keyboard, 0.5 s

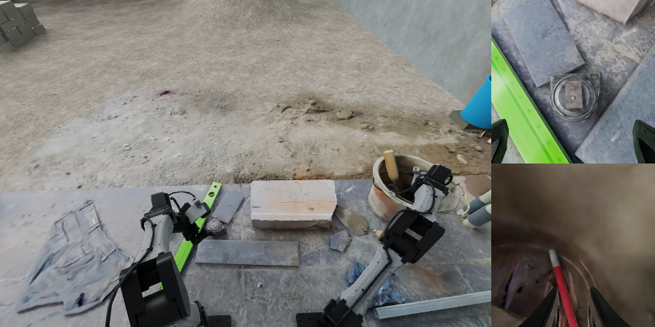R 701 794 494, 41 82 41, 88 -22 -43, 24. L -180 757 360, 50 77 40, 59 3 -80, 98. Camera 868, -1 75 66, 100 2 0

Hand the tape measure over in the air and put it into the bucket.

R> a25 r45 s5 i1 q1 j5 L> d6 f17 w2
